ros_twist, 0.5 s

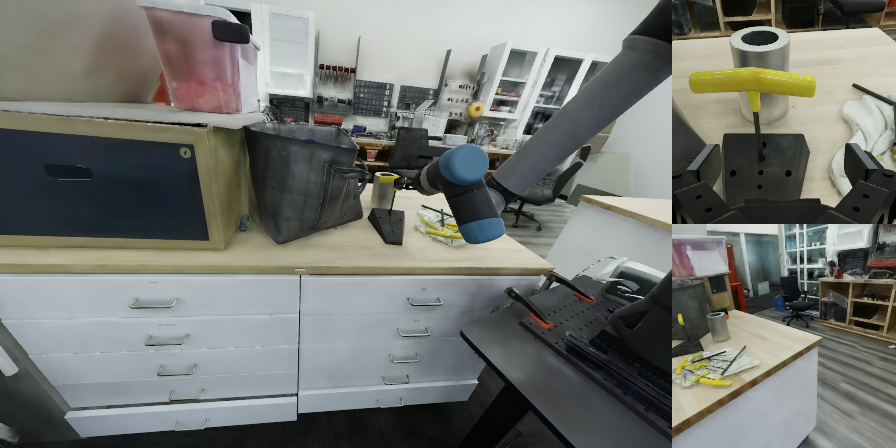R 532 189 186, 79 -42 -45, -47 -88 0, 85. Camera 21 714 386, 79 -41 -45, -42 -90 9

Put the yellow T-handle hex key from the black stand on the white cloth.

twist: {linear: {x: 0.157, y: -0.027, z: -0.087}, angular: {x: 0.01, y: -0.03, z: -0.07}}
gripper: {position: 0.085}
